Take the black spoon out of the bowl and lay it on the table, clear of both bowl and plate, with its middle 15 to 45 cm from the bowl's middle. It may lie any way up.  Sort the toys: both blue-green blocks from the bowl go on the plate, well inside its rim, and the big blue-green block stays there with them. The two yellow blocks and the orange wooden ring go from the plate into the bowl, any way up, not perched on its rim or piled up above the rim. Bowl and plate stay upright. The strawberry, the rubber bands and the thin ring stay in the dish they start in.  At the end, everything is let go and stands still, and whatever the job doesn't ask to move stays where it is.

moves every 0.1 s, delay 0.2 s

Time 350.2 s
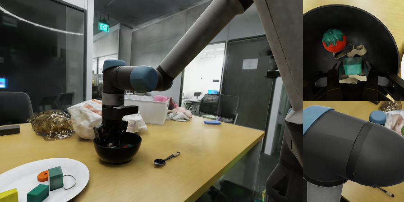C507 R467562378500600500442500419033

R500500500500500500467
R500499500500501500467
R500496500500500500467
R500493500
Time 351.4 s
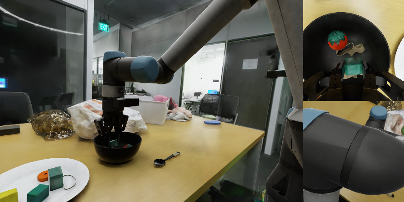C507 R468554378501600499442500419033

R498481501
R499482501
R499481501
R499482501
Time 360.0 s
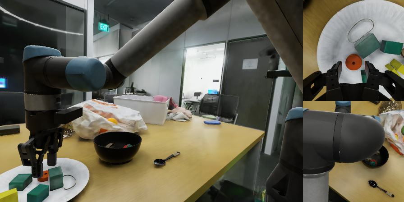C507 R432563343500600500502500400046

R501508499
R501507499
R501506499
R501504499
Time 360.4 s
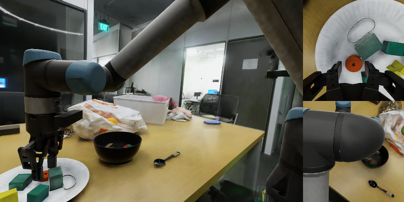C507 R432565343500600500502500400046

R501504499
R501503499
R501502500500501500484
R501501500500501500484
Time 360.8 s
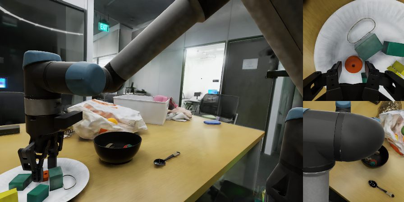C507 R433566343500600500502500400046

R500500500500501500485
hold
R500499500500500500467
R500499500500500500467
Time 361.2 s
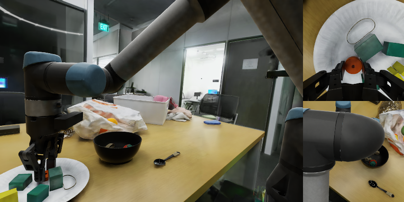C507 R433566343500600500502500400033

R500496500500500500467
R500492500
R500487500
R499484500
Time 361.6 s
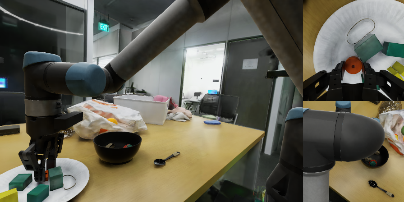C507 R433565343501600500502500400033

R498482500
R498481501
R498480501
R498480501
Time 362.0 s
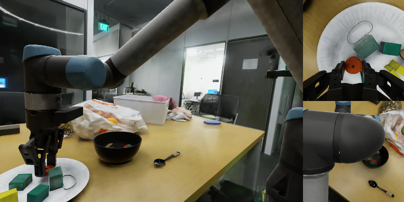C507 R433561343501600500502500400033

R498481500
R498481500
R498486500
R498491501
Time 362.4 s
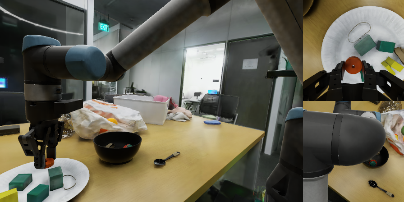C507 R433555343501600500502500400033

R498495501
R499495501
R499496500
R500498500
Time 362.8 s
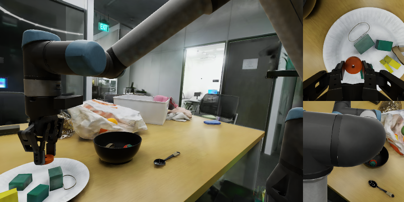C507 R433554343501600500502500400033

hold
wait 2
R509496515500503500490
R534485548500510500490
R568474583500519500490
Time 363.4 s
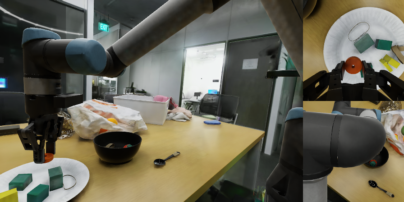C507 R435552346501600500499500400033

R593469597500525500490
R596474584500524500490
R572484555500518500490
R536494524500509500490
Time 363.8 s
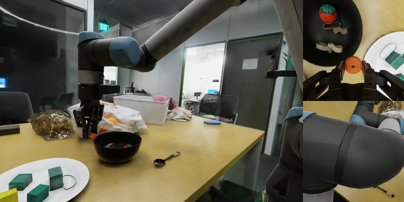C507 R461543375501600500475500403033

R509499506
hold
hold
hold
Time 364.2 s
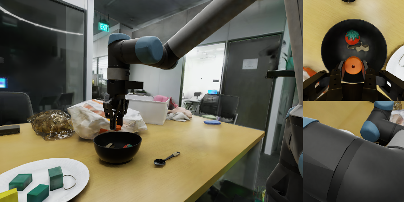C507 R470541381500600500467500406033

R500506499
R500512499
R500516499
R501516500
R501516499
R501517499
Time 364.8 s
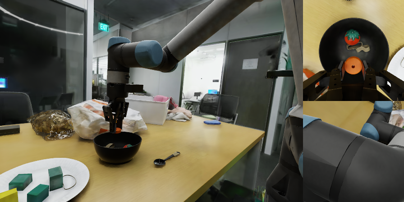C507 R470546381500600500467500406033

R500518499
R501518500
R501518499
R501517499
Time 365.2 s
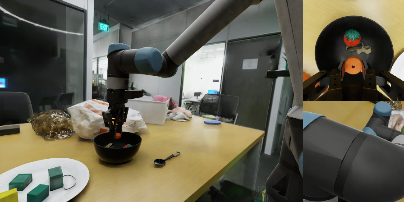C507 R470550381500600500467500406033

R501517499
R501517499
R501516499
R501513499
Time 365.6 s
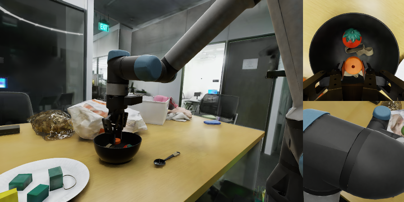C507 R470555381500600500467500406033

R501510499
R501508499
R501506499
R501504499
